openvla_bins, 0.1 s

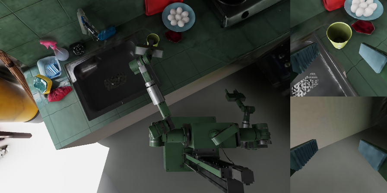R 849 -59 1758, -1 -59 80, 100 -1 0, 86. L 37 -311 1094, 10 -47 88, 99 16 -3, 86. Base. Head 31 6. Camera 1131, 0 -21 -98

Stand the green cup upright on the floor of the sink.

128 128 128 128 128 128 254 127 126 130 128 127 127 252 128 128 128 128 128
